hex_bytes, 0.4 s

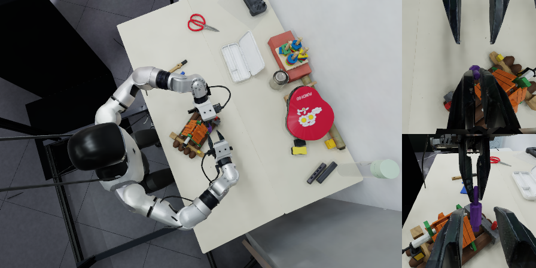R 48 828 154, -33 26 91, 94 -1 35, 30. L 31 835 196, 25 71 -66, -94 1 -34, 6. Camera 1040, 0 98 19, 100 0 0

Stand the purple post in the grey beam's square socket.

6D87A96876487C08AB9E77CF7CC7568F47556B1FFF
